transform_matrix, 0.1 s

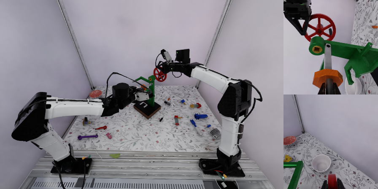R 517 -102 353, 68 68 -28, 71 -71 0, 12. L 335 19 287, 82 -55 -14, -27 -16 -95, 9. Camera -176 4 666, 77 2 -64, 1 -100 -2
right matrix: 0.196 0.709 0.677 0.517 0.199 -0.705 0.681 -0.102 0.960 0.001 -0.280 0.353; gripper: 0.012
left matrix: -0.505 -0.268 0.821 0.335 -0.816 -0.161 -0.555 0.019 0.281 -0.950 -0.137 0.287; gripper: 0.009

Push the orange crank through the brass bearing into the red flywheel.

right gripper: 0.000
left matrix: -0.471 -0.188 0.862 0.344 -0.845 -0.184 -0.502 0.033 0.252 -0.965 -0.072 0.299; gripper: 0.000
